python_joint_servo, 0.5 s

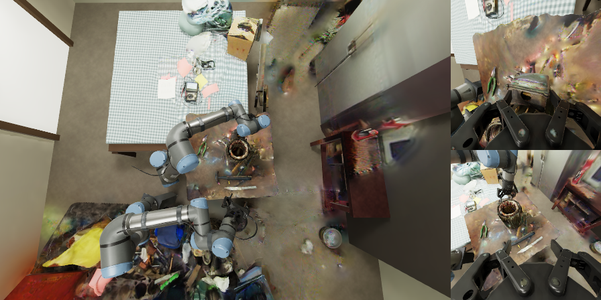R joints -60 -104 -75 -64 119 -45, 595 156 423, 9 61 -78, 99 -14 0, 87. L joints -43 -121 -72 -96 100 -67, 477 577 160, -35 -14 -93, 86 35 -37, 84. Camera 480 245 1391, -5 14 -99, 94 35 0
right.servo_j([-1.044, -1.820, -1.317, -1.117, 2.080, -0.785])
right.gripper.move(0.087)
left.servo_j([-0.743, -2.119, -1.261, -1.682, 1.737, -1.168])
left.gripper.move(0.084)

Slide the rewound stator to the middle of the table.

right.gripper.move(0.088)
left.servo_j([-0.728, -2.104, -1.281, -1.686, 1.730, -1.187])
left.gripper.move(0.083)
